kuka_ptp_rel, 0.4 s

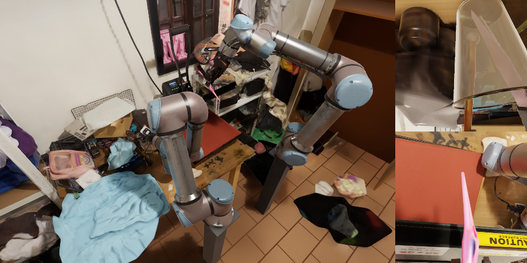R joints 120 -101 85 -97 -88 24, 349 67 490, 33 23 -92, -16 97 18, 21. L joints 75 -59 139 -236 -79 -3, 598 334 136, 93 -5 -38, 7 100 2, 5. Camera -302 691 1018, 56 -47 -69, -64 -76 0

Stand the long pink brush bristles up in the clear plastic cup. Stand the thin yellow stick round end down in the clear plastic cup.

R: GRIP(0.4)
L: PTP_REL {A1 -0.43, A2 -1.71, A3 1.88, A4 -0.07, A5 0.48, A6 -0.26}
L: GRIP(17.0)
